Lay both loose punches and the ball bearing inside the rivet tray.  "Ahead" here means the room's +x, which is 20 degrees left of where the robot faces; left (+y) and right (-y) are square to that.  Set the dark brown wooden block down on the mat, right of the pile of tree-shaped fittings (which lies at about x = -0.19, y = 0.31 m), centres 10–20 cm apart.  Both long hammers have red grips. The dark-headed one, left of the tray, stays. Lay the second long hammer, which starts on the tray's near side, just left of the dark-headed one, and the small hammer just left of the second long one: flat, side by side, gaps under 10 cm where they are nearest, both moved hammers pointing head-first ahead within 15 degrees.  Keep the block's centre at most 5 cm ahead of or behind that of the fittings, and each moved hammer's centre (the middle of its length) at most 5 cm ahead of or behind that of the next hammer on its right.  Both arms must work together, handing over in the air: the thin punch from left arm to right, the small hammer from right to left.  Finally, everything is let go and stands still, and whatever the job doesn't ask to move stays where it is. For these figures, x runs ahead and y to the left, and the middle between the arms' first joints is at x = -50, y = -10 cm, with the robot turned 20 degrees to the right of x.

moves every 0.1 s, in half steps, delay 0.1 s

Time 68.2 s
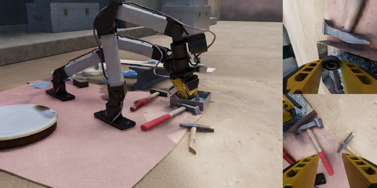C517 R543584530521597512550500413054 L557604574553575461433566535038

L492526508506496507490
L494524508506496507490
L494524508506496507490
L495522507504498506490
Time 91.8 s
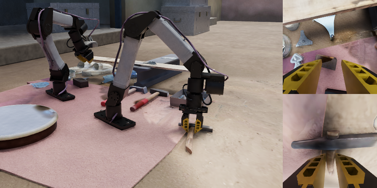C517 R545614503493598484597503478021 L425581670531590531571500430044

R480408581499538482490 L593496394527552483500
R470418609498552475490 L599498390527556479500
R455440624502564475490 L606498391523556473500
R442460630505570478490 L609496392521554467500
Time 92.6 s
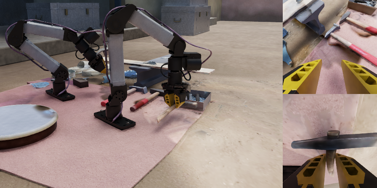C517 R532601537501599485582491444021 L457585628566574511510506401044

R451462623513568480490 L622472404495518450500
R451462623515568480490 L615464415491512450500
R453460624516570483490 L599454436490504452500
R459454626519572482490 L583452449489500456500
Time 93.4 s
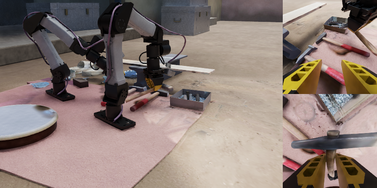C517 R513594578505600493543491410021 L479586606583555495493501400044

R466460614517580490490 L508484501499496491500
R473462599515574491490 L508486501499498493500
R481464579512566492490 L506488501499498493500
R485466570511560494490 L504492500
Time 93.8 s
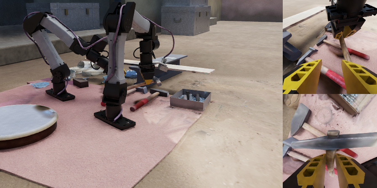C517 R506592596505600496512496401021 L480584606585552496495500400044

R493470547509542493490
R500474526507528494490
R504476511505516493490
R507476509503510493490 L498504499
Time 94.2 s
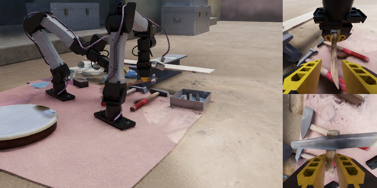C517 R504591602504600497493498400021 L481583606586551496496500400044

R509476510505506493490
R508476512506504492490
R509480510505502493490
R507486505503502493490
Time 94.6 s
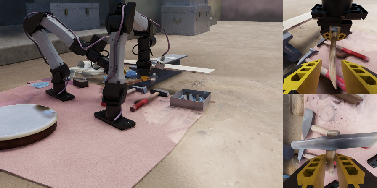C517 R504590603505600498490499400021 L481583606586551496495500400044

R506490502501500494490
R504492500
R504492500
R504494500
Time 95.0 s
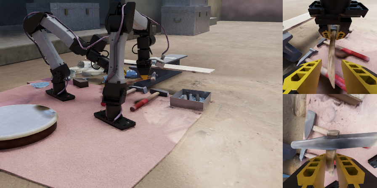C517 R504589604507600498490499401021 L481583606586551496495500400044

R503496499
hold
hold
hold
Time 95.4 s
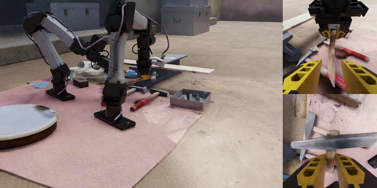C517 R505588604507600498490499401021 L481583606586551496495500400044

L513512499502502501500
L528522497502504501500
L544536495502506501500
L554534495502508496500
L556518496501510492500
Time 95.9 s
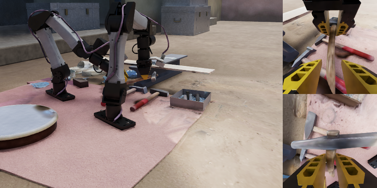C517 R505588604507600498490499401021 L484592605583556495494501400044

L557502499501508487500
L546482498500508485500
L537468496500506485500
L529464499499504487500
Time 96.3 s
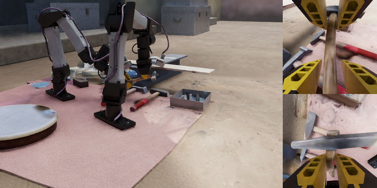C517 R505588604508600498490499401021 L488597604583555493491501400044

L523468501500502489500
L521472502499502491460
L518476503501502494460
L514480502501502494479
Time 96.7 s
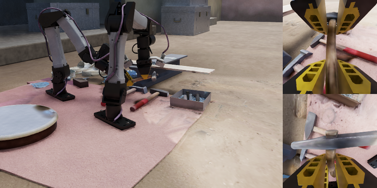C517 R505588604508600498489499401021 L490595605584554493491501400022

R496504498 L513482495500504496480
R494506498 L511484494500504496480
R494508498 L509486495500504496480
R493508497 L507488494500504496490
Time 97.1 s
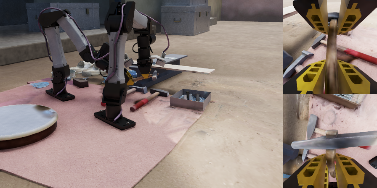C517 R506587604509600500488501401020 L490594605584554494492502400021

R493508497 L507488494500504496490
R493508497 L507488494500504496490
R493508497 L507488494500504496490
R493508497 L507490494500502496490
R493508495 L505490493500502496490
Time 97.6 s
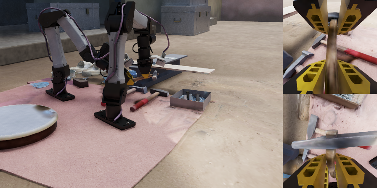C517 R506587604509600500488501401020 L491594606584554494492502400021

R493508495 L505490493500502496490
R493508497 L506490496
R493508495 L506490496
R493506495 L506488496
R495506496 L505488498
R495504496 L505488498499502493490
R495504496 L505488498499502493490
R495504496497498503526 L505488498501502494490
R495504496497498503526 L505488498
R497502497499500502522 L505488498
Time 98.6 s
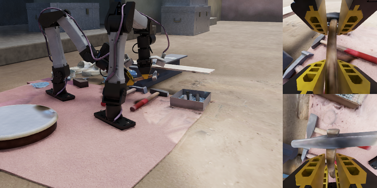C517 R504588603508600499492499400034 L491593605584553492489502401021

R513498506503510497500 L499502508497492501490
R516474509505514493500 L489518515497488507490
R513452510507514494500 L487522514498490510490
R511406505507504494500 L488522512499490508490
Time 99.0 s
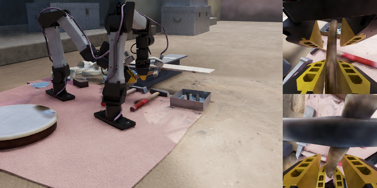C517 R502588602505600497495497400046 L493590603587549489486502401021

R512372498509494493500 L486522512499492508490
R518392473512468492500 L475522513493486517490
R526426446512444492500 L462522512488480523490
R532462427510426487500 L440522518481464535490
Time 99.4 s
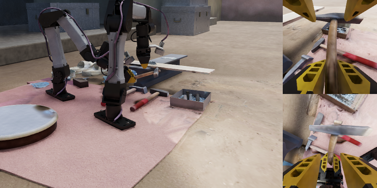C517 R504573603507600502504502400046 L492591605585551493492500400021

R536478433513416484500 L425516522473452543490
R534486447516410478500 L407516530472436549490
R539486460518408473500 L396516538473422554490
R541484470520414469500 L380520546482412553490
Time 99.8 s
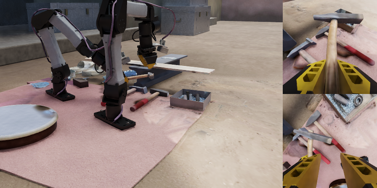C517 R507571588508599507541503409046 L482592606575566502514486402021

R541482476518420469500 L365526555490404553490
R535480489516438472500 L350530564504402545490
R531482498513452475500 L343526572518404538490
R525482508512470481500 L344520579532414522490
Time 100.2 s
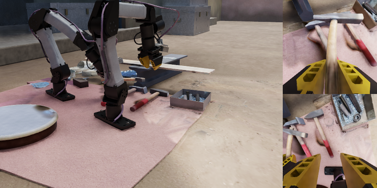C517 R511571581514598515571501430046 L466595608555581520554484418021

R519484512513484486500 L351514584542426509490
R517484516514494488500 L380528581544446499490
R515484515513500490500 L402552582544460499490
R514484513514502493500 L432564577540474502490
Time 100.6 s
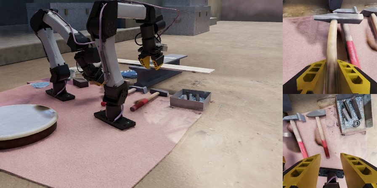C517 R512571581515597517579499439046 L449600611543582538577490437021

R514482513514504493500 L458562562536484502490
R512484512511504494500 L479550550532492501490
R507490509509504495500 L486540542530496502490
R504496506 L484520541529500504490
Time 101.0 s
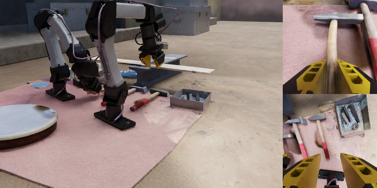C517 R513570582518596521579499438046 L444611614539580545582492444021

R503498503 L481504544529500504490
L476498546530500506490
L473498547529500508490
L471500548530500511490
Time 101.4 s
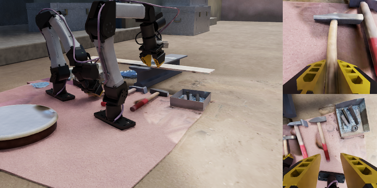C517 R514569583519595523578500438046 L446613614541579546582490444021

L469500547529500513490
L469500546529500513490
L469500541527502514490
L470500539524502515490
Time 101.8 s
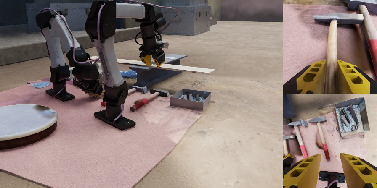C517 R514569583519595523578500437046 L446613615542577548582490444021

L472500534520500513490
L476500526516500513490
L479498517510502511490
L484498511505502509490
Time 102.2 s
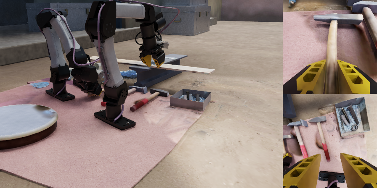C517 R514569583519595523578500437046 L444613619540574554582497443021

L492498503
hold
L505498493
L508498492
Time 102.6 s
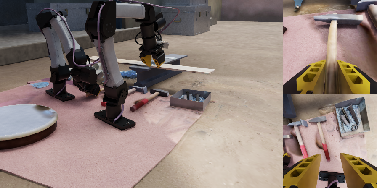C517 R514569583519595523578500437046 L441613621537574556582503443021

L508498492495500496490
L508500492
L507500494
L507500494
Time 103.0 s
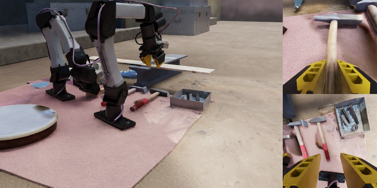C517 R514569583519595523578500437046 L441613620537574556582502442021

L505500493
L505500493
L504500495
L504500495
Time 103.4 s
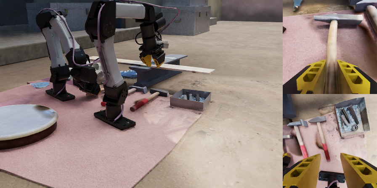C517 R514569583519595523578500437046 L442613620538574556582501442021

L503500497
hold
hold
hold
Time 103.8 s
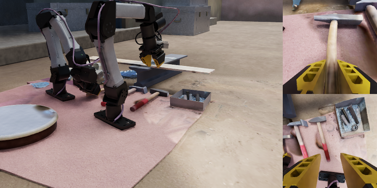C517 R514569583519596523578500437046 L442613620538574555582500442021

L501500498494498504490
L501502498491498507490
L501502498488500508490
L499502497487502510490
L500502496491504507522
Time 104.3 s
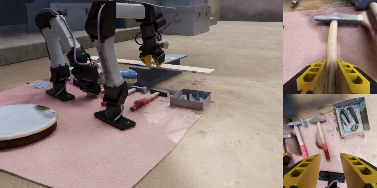C517 R514569582519596523578500437046 L442613620535577553583500444021

L498502495493504506522
L493490491496504505519
L488478488496502505500
L481442483499502506506
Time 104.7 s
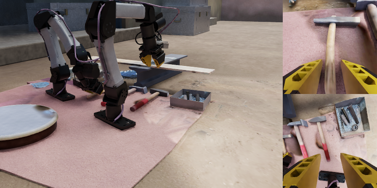C517 R514569582519596523578500437046 L443611620536578551582498443042

L471414481502500505506
L470394494508500506519
L466392514515496506517
L464420528519494511515
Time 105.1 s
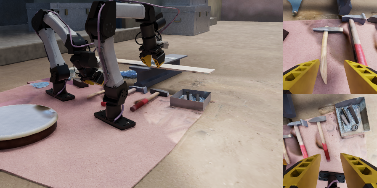C517 R514569582519596523578500437046 L445596614542577548581492442059

L464444528519496512507
L467476525516498513500
L473492517510500511500
L478502510507500509500
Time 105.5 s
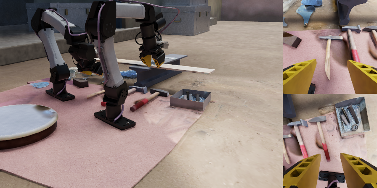C517 R514569582519596523578500437046 L443586617541574554582496443070

L482504505503500508500
L483504504501500507500
L486504503501500507500
L488506502499500506500
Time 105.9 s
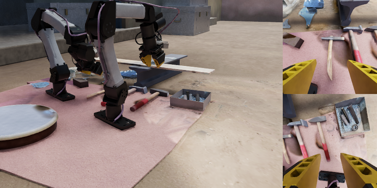C517 R514569582519596523578500437046 L442586618539573556582498443070

L491506501
L494506499
L494506499
L494506498
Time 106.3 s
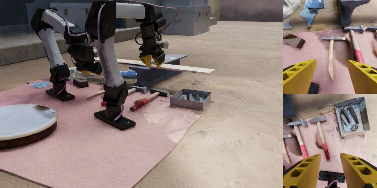C517 R514569582519596523578500437046 L442586618539573556582500443070

L496506498
L496504498
L498504499
hold
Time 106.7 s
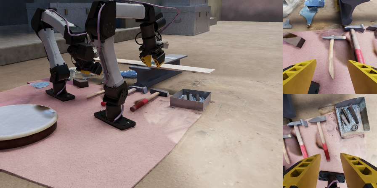C517 R514569582519596523578500437046 L441586618538574555583500444070

hold
hold
hold
hold
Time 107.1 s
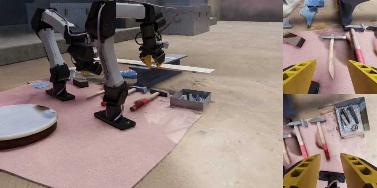C517 R514569582519596523578500437046 L441586618538574555583500444070

hold
hold
hold
hold
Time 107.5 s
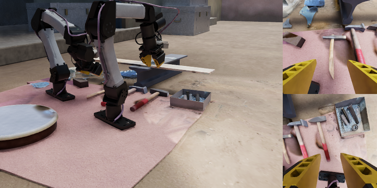C517 R514569582519596523578500437046 L441586618538574555583500444070

hold
hold
hold
hold
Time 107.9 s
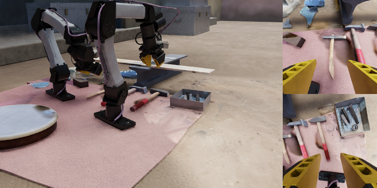C517 R514569582519596523578500437046 L441586618538574555583500444070

done
